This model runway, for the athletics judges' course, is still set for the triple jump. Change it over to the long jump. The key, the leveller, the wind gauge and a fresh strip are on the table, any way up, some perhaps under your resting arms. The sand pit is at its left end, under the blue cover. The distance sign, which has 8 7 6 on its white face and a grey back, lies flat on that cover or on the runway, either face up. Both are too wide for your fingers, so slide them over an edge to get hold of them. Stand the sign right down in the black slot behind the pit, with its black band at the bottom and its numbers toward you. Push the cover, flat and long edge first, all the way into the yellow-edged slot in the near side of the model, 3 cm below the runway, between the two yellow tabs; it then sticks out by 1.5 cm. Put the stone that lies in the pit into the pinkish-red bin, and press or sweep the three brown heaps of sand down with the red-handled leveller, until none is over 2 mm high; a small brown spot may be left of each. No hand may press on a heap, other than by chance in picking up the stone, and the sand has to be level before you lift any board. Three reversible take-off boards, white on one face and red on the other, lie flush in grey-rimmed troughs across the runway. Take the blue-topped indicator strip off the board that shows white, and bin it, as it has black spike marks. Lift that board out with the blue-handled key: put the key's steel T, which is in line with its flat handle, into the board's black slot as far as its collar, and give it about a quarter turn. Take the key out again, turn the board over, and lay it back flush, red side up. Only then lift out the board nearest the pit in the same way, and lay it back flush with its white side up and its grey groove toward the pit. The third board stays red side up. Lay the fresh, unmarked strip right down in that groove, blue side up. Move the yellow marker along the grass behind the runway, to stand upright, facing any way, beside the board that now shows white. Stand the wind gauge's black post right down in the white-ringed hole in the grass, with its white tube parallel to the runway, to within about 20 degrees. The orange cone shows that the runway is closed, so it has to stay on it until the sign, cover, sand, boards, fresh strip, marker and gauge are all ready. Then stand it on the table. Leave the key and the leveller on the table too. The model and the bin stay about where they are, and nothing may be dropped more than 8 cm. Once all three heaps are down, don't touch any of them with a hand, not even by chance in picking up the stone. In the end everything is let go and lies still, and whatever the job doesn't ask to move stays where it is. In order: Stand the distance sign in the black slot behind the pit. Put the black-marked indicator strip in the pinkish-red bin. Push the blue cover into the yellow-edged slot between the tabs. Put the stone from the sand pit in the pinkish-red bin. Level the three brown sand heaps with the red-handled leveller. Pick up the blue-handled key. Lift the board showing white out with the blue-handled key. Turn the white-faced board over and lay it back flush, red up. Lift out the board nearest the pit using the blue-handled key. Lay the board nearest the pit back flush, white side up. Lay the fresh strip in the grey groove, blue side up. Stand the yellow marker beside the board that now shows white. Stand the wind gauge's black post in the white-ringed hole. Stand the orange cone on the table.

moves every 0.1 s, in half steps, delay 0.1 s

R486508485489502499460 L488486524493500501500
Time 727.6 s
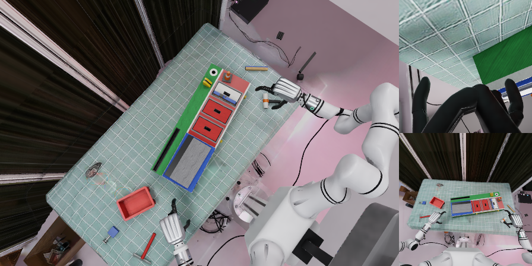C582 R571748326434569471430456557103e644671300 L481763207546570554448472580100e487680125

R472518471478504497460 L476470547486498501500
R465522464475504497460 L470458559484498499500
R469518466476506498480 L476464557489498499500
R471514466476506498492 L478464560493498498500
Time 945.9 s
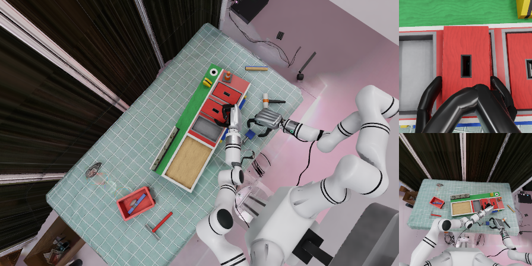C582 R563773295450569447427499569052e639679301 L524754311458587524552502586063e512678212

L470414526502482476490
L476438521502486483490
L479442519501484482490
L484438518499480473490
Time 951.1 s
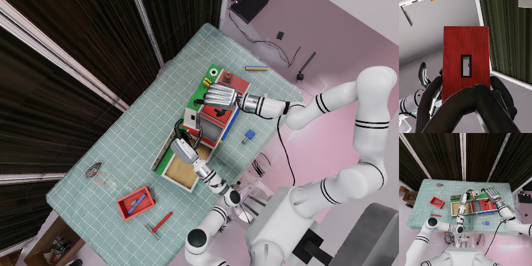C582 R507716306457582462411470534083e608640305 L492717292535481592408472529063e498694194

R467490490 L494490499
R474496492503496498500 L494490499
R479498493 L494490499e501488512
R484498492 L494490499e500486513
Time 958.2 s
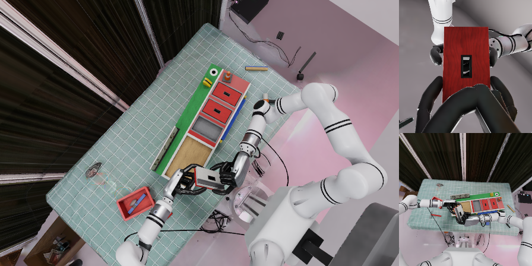C582 R513709243427558463508454412063e591673306 L503706243591468525492546588064e479642167

R497498500500500500460
R497498500500500500460
R500498500500500500460
hold
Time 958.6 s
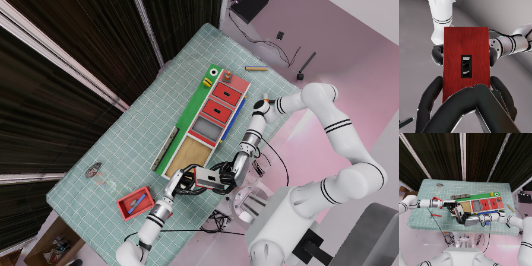C582 R513709243427558463508454412063e591672306 L503706243591468525492546588064e479642167

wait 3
L500500500500500500531
L500500500500500500531
L500500500500500500525
L502500499500502500506
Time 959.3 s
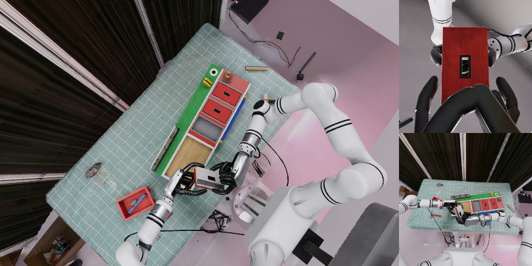C582 R513709243427558463508454412063e591672306 L503706243591468525492546588081e479642167

hold
hold
hold
L473510491
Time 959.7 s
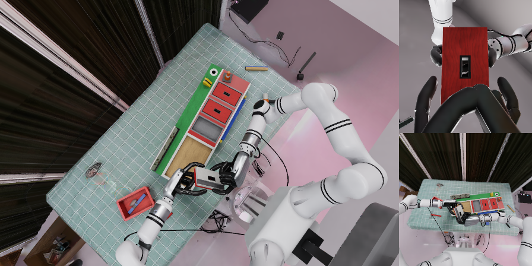C582 R513709243427558463508454412063e591672306 L503706243591468525492546588082e478643167

L445520485
L455522484
R498520524505504491490 L477518480501498512500
R497540545508510481490 L482518476502496522500
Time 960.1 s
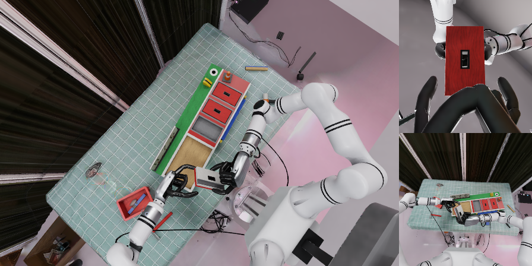C582 R513709243428559463508454412063e592672307 L496709241592469524492546589082e477647167

R495542549508512481490 L474518477499494521500
R497542548508512481490 L477518477500494523500
R498546552510512477490 L479522473502492526500
R496542551510512480490 L480518475503492523500
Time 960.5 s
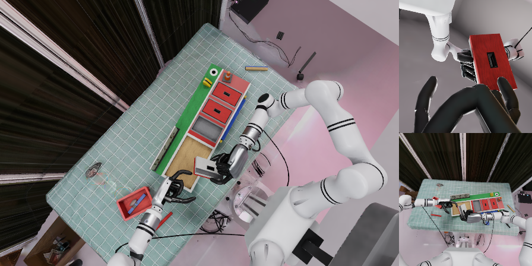C582 R512718253434570472495459409063e594669307 L492713236595485526482542589082e478642163

R495540549508512481490 L479516476501492524500
R496544551508512478490 L479518476502492526500
R497542548510510480490 L480516478503492523500
R497540548508510481490 L482518476501492524500
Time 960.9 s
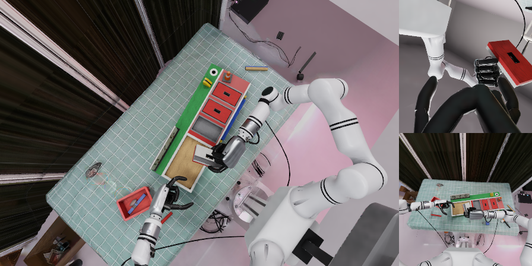C582 R512726263444581482482466408063e594666308 L489717231595502530471536589082e480637156

R496544551510512480490 L480518475501494527500
R497542548511510481490 L479516476502492522500
R496540546510510480490 L479516476503492523500
R496544551508512478490 L479520473502492526500
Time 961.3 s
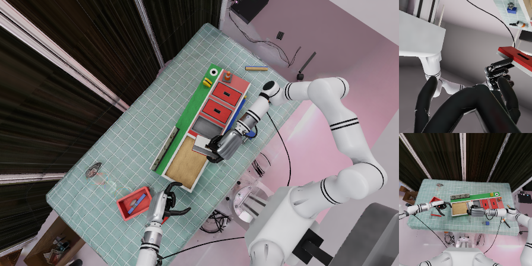C582 R512736273456589491470476408063e593664308 L485722225592522533462527588082e482634148

R497540548508512481490 L482516476502492522500
R497540548508510481490 L482516476502492522500
R496544551510510480490 L480518475502492526500
R496542546511510481490 L482518476502492522500
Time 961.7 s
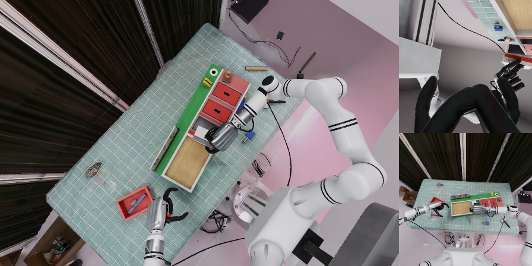C582 R511744285469595500460487409063e591663307 L482726220585538537455517588082e483634141

R498544542510510480490 L482518476503490520500
R496546546508512478490 L482520474504492525500
R496542544508510481490 L483518475502490519500
R496522521505504491490 L481520472503490523500
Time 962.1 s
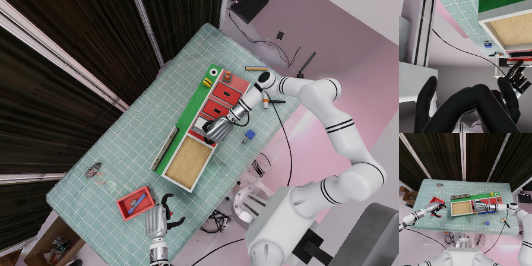C582 R511752293481598507453498412063e587663306 L479729215576551540450508586083e485637133

R498508501 L479524466505492532500e513536445
R502504496 L479528463505488532500e514546443
R500502497 L477528464506488534500
L480524468508490529500
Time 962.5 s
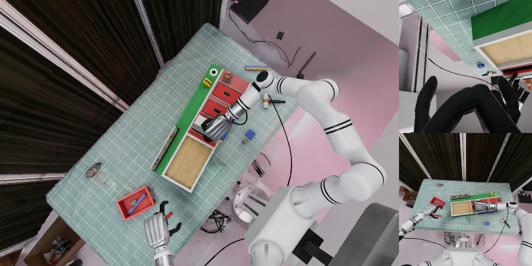C582 R511753295484598509452500412063e586664305 L474736207557569545446491583083e487644123

L484520472506492524500
L486518475503494520500
L492510486503494510500
L494510489502496509500
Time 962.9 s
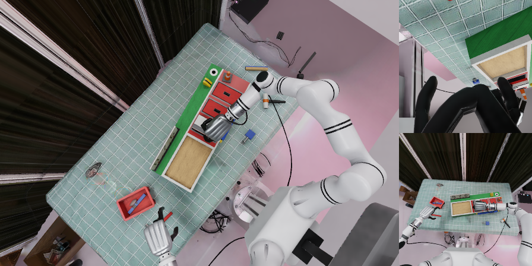C582 R511753294484598509452500412063e586664305 L471739203545575548445481581083e489651118

L493510488501498512500
L495510486501496512500
L494508489502496509500
L495508491502498506500
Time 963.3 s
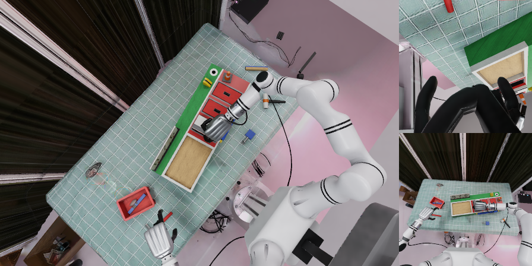C582 R511753294484598509452500412063e586664305 L470741201537578550445475580083e490656116

L494508489502498509500
L494508489500498510500
L497506492501498507500
L496504495
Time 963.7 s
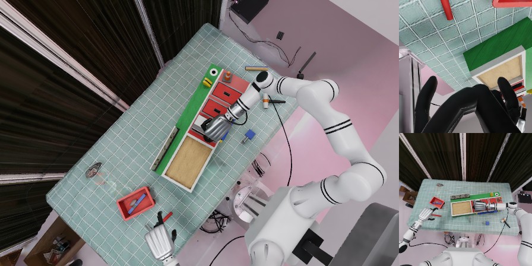C582 R511753294484598509452500412063e586664305 L469742199533580551446472579083e491659114

hold
hold
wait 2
R500510500
R500516500
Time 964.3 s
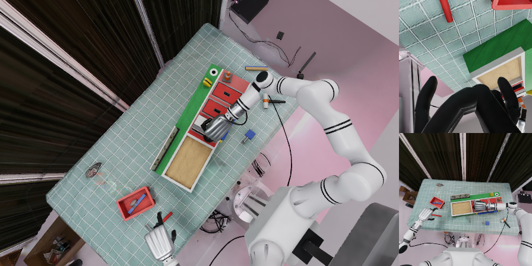C582 R510754294484598509452500412063e586664305 L469742199532580551446471579083e491660114

R503516500
R503508500
R501506502
R500508500
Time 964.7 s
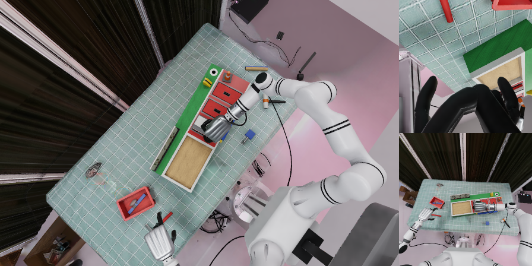C582 R510756294484598509452500412063e585666305 L469742199532580551446471579083e491660114

R502512499
R503512500
R501512502
R501506502
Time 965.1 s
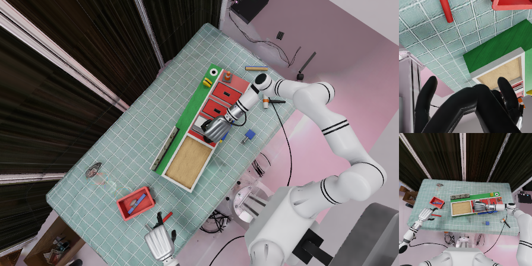C582 R511758294484598509452500412063e585668305 L469742199532580551446471579083e491660114

hold
hold
hold
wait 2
R502500499499500498522
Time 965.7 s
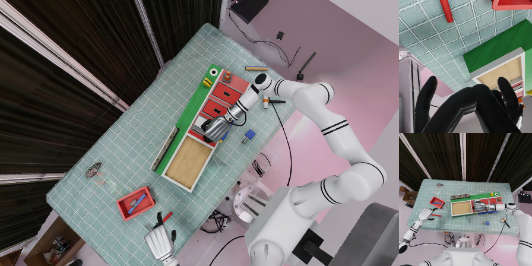C582 R511759294484598509452500412063e585669304 L469742199532580551446471579083e491660114

R500498500499500498522
R500496500500500500518
R500494497500500500507
R506464498498500501505
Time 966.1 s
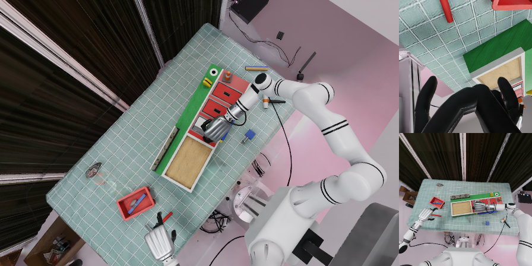C582 R511758294484598509451500413072e586666305 L469742199532580551446471579083e491660114

R510436500498502501500
R520442522495516504465
R529466538494530505465
R542486551490538503484
